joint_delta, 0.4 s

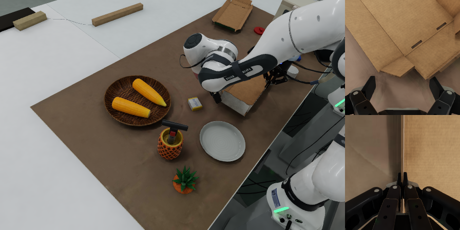R joints 20 6 25 -135 -2 145 -45, 344 13 39, -1 9 -100, 100 8 0, 4. L joints -14 17 7 -122 -33 117 139, 488 251 20, -28 -42 -87, -84 55 0, 88. Camera 237 973 761, 33 -52 -79, -74 -66 13

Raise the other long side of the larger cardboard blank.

R504527498493495530520496 L488548492571542449499500
